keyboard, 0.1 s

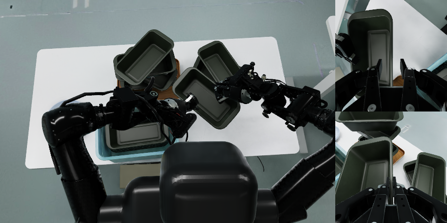R 169 963 438, -51 71 49, 68 -2 74, 8. L 78 953 330, 51 82 24, -57 54 -62, 39. Camera 1227, -1 94 33, 100 1 0

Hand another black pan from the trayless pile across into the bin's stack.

R> x8 L> f3 x1
